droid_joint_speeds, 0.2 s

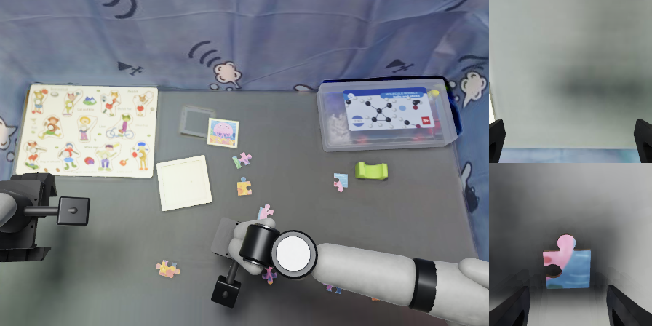R joints -38 43 -81 -122 -55 6 -75, 270 -8 20, 1 1 -100, 32 95 1, 51. L joints -62 91 -80 -124 -2 25 -55, 302 331 138, 0 0 -100, -100 -4 0, 89. Camera 230 -6 743, 29 -1 -96, 1 -100 1

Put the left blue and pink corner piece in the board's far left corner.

[0.02, -0.02, 0.00, 0.05, -0.02, -0.01, 0.02, 0.43, 0.00, 0.00, 0.00, 0.00, 0.00, 0.00, 0.00, 0.01]
